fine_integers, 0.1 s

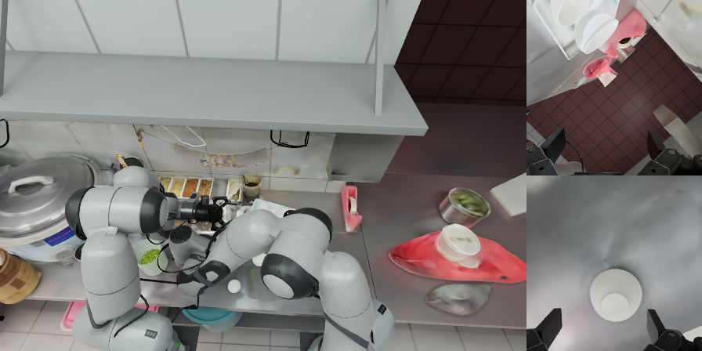R 248 228 48, -3 5 -100, -51 -86 -3, 88. L 462 66 195, 1 -100 -4, 72 -3 69, 88. Camera -130 -54 1144, 65 1 -76, 4 -100 2
24783,22844,4756,-29870,8161,616,8840,46152,6569,19493,15153,6502,-6130,8798

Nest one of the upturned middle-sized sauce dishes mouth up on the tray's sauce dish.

25164,21842,4572,-30223,8416,16,8771,46051,6669,19878,15101,6487,-6367,8840
